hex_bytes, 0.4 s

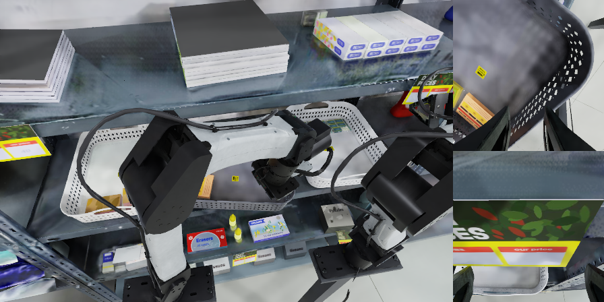R 453 347 444, -13 53 84, 99 -1 16, 98. L 103 552 371, -9 96 25, 53 26 -81, 33. Camera 662, 0 74 67, 100 0 0

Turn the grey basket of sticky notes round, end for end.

80080080080080080000059C7D5819769860B69A78
